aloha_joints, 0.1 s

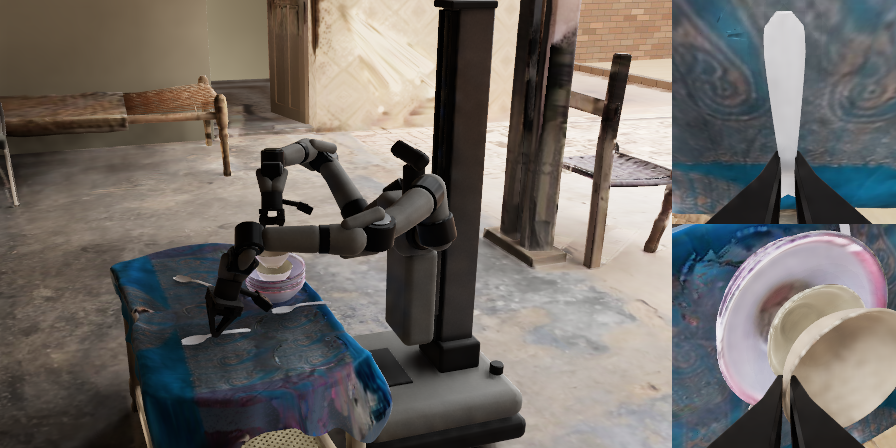R joints 38 137 96 -115 48 -26 -78, 415 -31 139, 8 31 -95, 23 92 32, 5. L joints -77 36 -52 -58 -61 -69 -43, 612 241 45, 32 3 -95, -6 100 1, 8. Torso joints 87. Base. Camera 788 1733 846, -28 -90 -34, -95 30 0
[-1.351, 0.628, -0.911, -1.010, -1.063, -1.209, -0.742, 0.09, 0.666, 2.388, 1.684, -2.011, 0.844, -0.451, -1.363, 0.05, 0.087, 0.000, 0.000, 0.000]

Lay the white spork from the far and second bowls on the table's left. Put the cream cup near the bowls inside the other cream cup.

[-1.351, 0.627, -0.911, -1.010, -1.063, -1.209, -0.741, 0.00, 0.662, 2.388, 1.675, -2.015, 0.844, -0.451, -1.352, 0.00, 0.087, 0.000, 0.000, 0.000]
